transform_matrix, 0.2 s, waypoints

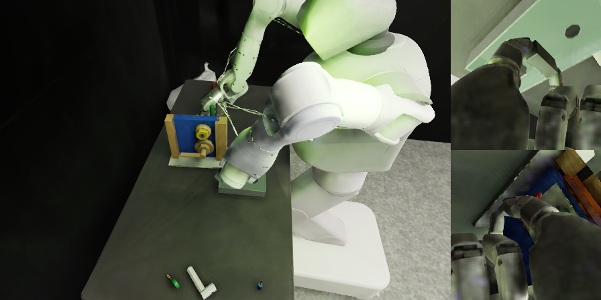R 482 -143 81, 7 35 -93, -99 12 -3, 7, tips -45 -83 193, -44 -96 193, -29 -73 101, -9 -76 96, 11 -84 87. L 339 129 76, 18 -9 -98, -1 -100 9, 38, tips -47 73 197, -47 122 197, -23 80 98, -2 81 92, 15 86 84. Camera 364 727 826, 4 -70 -72, -100 -5 0
right matrix: -0.100 -0.992 0.073 0.482 -0.930 0.119 0.347 -0.143 -0.353 -0.034 -0.935 0.081; gripper: 0.007; thumb: -0.045 -0.083 0.193; index: -0.044 -0.096 0.193; middle: -0.029 -0.073 0.101; ring: -0.009 -0.076 0.096; little: 0.011 -0.084 0.087
left matrix: 0.984 -0.013 0.177 0.339 0.004 -0.996 -0.091 0.129 0.178 0.090 -0.980 0.076; gripper: 0.038; thumb: -0.047 0.073 0.197; index: -0.047 0.122 0.197; middle: -0.023 0.080 0.098; ring: -0.002 0.081 0.092; little: 0.015 0.086 0.084

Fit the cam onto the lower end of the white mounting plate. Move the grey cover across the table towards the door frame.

right matrix: -0.101 -0.992 0.073 0.482 -0.930 0.120 0.346 -0.143 -0.352 -0.033 -0.935 0.081; gripper: 0.000
left matrix: 0.984 -0.065 0.165 0.336 -0.048 -0.993 -0.103 0.123 0.171 0.093 -0.981 0.067; gripper: 0.000
